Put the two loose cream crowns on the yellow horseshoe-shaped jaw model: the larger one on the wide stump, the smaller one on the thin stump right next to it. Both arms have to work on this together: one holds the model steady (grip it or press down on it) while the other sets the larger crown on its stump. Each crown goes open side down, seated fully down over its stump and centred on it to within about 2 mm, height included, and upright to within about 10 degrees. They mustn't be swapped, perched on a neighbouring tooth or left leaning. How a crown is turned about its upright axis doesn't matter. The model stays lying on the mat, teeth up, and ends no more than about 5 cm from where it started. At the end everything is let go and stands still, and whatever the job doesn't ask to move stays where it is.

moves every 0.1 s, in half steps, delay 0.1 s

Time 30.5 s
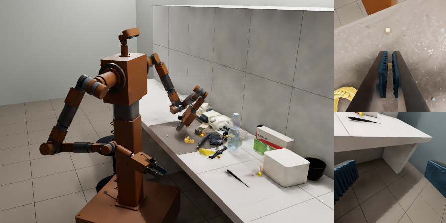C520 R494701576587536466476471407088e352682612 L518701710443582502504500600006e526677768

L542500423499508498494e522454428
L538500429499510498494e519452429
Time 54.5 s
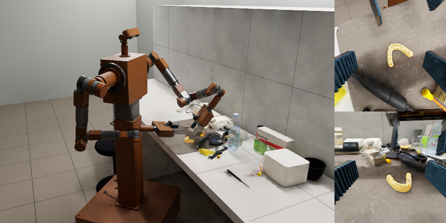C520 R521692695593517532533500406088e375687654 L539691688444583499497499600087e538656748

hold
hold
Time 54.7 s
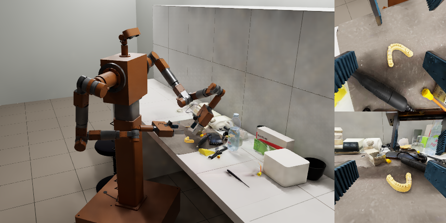C520 R521692695593517532533500406088e375687654 L540691688444583499497499600087e538656748

hold
hold
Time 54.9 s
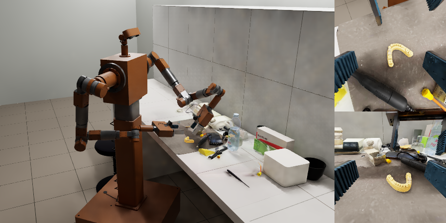C520 R521692695593517532533500406088e375687654 L540691688444583499497499600087e538656748

hold
hold
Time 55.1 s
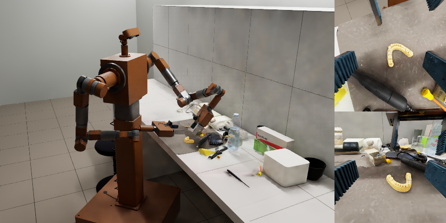C520 R521692695593517532533500406088e375687654 L540691688444583499497499600087e538656748

hold
hold
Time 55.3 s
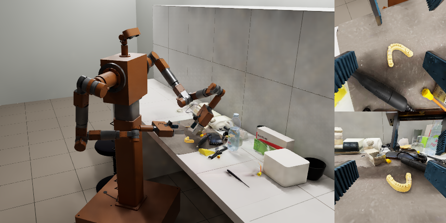C520 R521692695593517532533500406088e375687654 L540691688444583499497499600087e538656748

hold
hold
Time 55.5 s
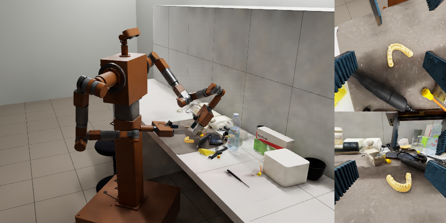C520 R521692695593517532533500406088e375687654 L540691688444583499497499600087e538656748

hold
hold
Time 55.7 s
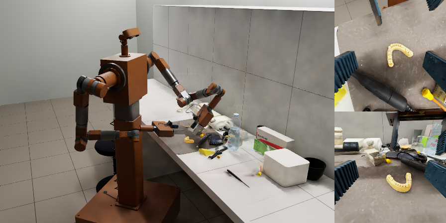C520 R521692695593517532533500406088e375687654 L540691688444583499497499600087e538656748

done
